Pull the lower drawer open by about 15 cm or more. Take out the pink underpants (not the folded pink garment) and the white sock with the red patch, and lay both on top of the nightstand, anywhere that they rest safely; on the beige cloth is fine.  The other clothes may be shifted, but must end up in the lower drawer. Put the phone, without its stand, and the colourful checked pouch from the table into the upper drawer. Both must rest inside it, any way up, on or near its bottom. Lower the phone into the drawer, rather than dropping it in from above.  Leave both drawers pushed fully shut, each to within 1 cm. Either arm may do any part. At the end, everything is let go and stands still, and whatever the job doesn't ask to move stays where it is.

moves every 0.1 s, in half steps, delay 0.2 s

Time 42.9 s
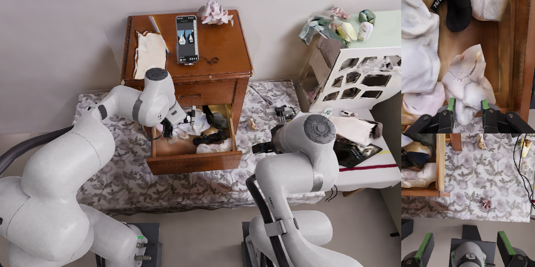C561 R563696341496595531599500514091e578667205 L468720372501600497502497400037e417628269

L484458495502490502490
L490478495500492504490
L492486497498494504490
L492488497498494504490
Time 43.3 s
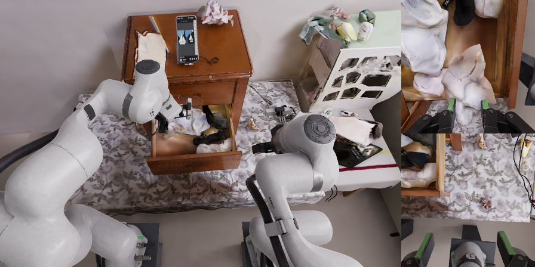C561 R563696341496595531599500514091e578667205 L466713372501600501506501400037e415628264

L492488497498494504490
L494486500
L496488502
L500492502
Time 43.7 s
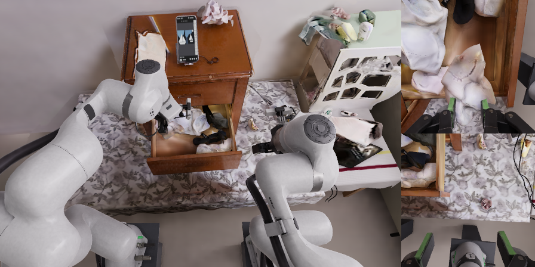C561 R563696341496595531599500514091e578667205 L465712371500600500508500400036e415628263

hold
hold
hold
hold
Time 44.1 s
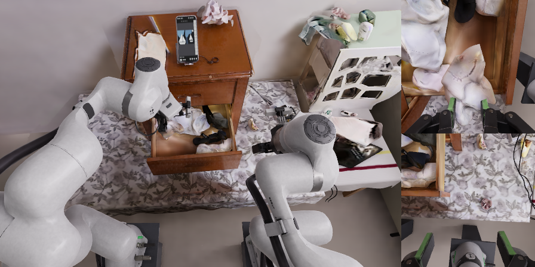C561 R563696341496595531599500514091e578667205 L465711371500600500509500400036e415628263

R480514499 L494480500502500500490
R462528497 L490456499
R440544496502502502500 L484428499506498500490
R424554493 L480408497508498499490
R418560490 L476400494508498499490
R438544492 L480422493506498498490
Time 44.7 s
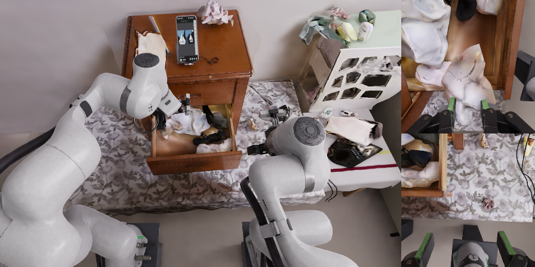C561 R557701340497595530599499513091e578668205 L463704372499600501509501400036e415628262

R438544492504502504500 L480424493506498498490
R434546491504504504500 L480424495506498498490
R424554491504504504500 L478414494506498500490
R440542492 L482432497
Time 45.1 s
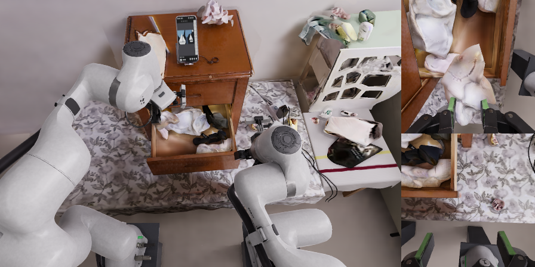C561 R547708339497595531599499512091e580669205 L461691371499600504511505401036e413629258

R438544494 L482426497506500498490
R432546493 L482424499506500498490
R420554492502502504500 L478412498506500498490
R434546493e495480510 L482430499
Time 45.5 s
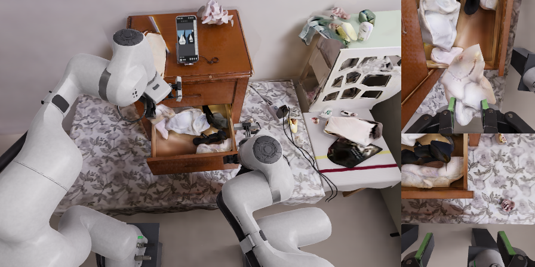C561 R538715338498594533599499510091e581669205 L458680371498600507512508401036e413629257

R432550495e491472515 L481428509506500498490
R428552497 L481426517
R420558496498502504500 L476418524506500498490
R434548495 L482434525
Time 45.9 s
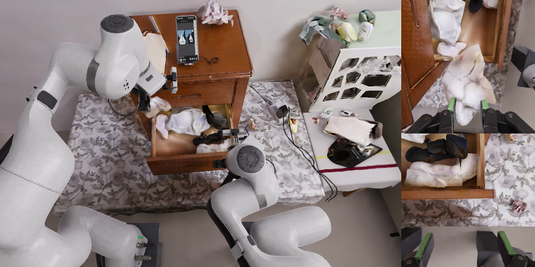C561 R529722337498593535600499509091e581668206 L455669371498599511514511402036e413629256

R430552497 L485446545
R424556501498500504500 L485454565502504500490
R414564504 L484456585
R430554501 L487466573
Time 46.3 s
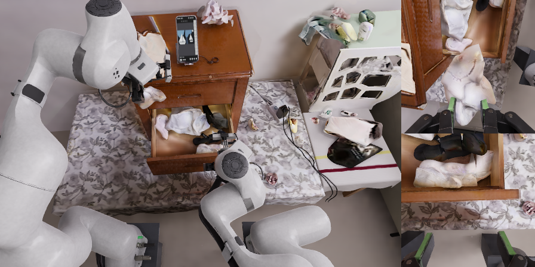C561 R521729338498593537600499508091e579663209 L452659374498599514516514402036e414629260

R433550507496500504500e451442547 L490478582
R431546517498500504500e440442550 L492486590498504500490
R424546525502500504500 L491488602
R438536522 L492492582
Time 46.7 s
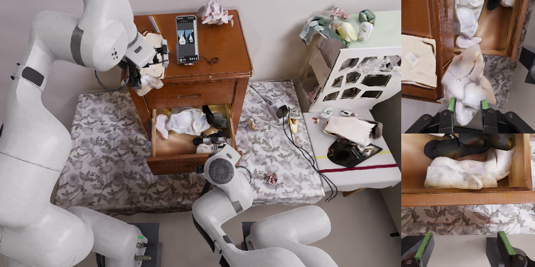C561 R512737340498592540600499508091e574656214 L450655386497599514517515403036e417628270

R452526525 L492494586498506500490
R464514530496500504500 L494494592500506500490
R469506536 L491492602500506498490
R474504528 L494494582500506498490
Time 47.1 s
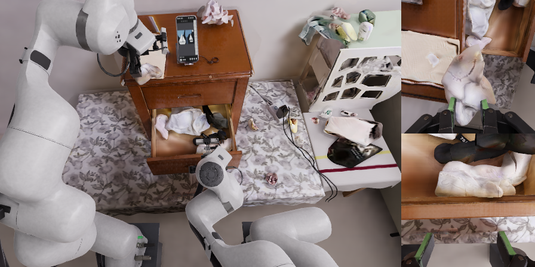C561 R508741343498591542600498508091e568652218 L449655396497599514518514403036e420628279

R478502529 L494500586498506498490
R480502529 L498506588498508498490
R480500531e460480531 L498508590498508498490
R478502555504496500500e447474544 L500530584500508498490
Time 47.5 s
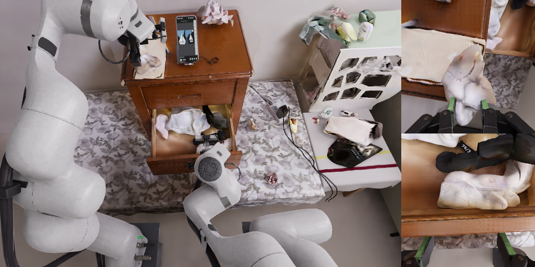C561 R507741347497591542600500507091e564648222 L447655408496599514518514403036e422629290

R478500581512496503500 L503552576500506496490
R479500573510498503500 L506546557500506496490
R478500585512498505500 L507540541502508494490
R477500593514498505500 L508532529504508494490
